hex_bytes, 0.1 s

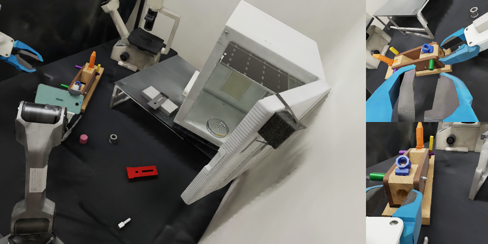R -189 797 818, 1 23 97, 100 -1 -1, 45. L -323 666 802, 82 48 32, 5 49 -87, 29. Camera 867, 26 66 71, 93 -37 0

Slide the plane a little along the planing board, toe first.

80380480381080D7F1B0A800800800800800800CCA
